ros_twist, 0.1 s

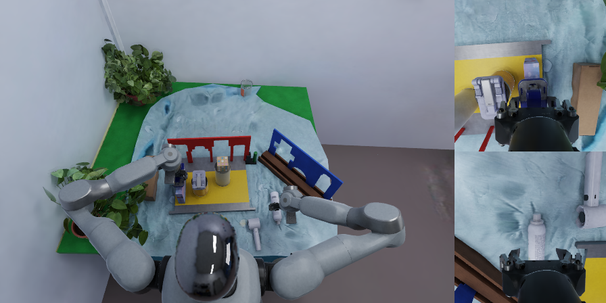R 391 -301 76, 26 2 -97, -7 100 0, 77. L 497 212 166, 17 1 -98, -2 100 0, 57. Camera -132 -40 1397, 55 1 -84, 2 -100 1

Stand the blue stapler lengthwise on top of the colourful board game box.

right_twist: {linear: {x: 0.004, y: -0.006, z: 0.000}, angular: {x: 0.00, y: 0.00, z: 0.00}}
right_gripper: {position: 0.078}
left_twist: {linear: {x: 0.004, y: 0.004, z: -0.025}, angular: {x: 0.00, y: 0.00, z: 0.00}}
left_gripper: {position: 0.016}
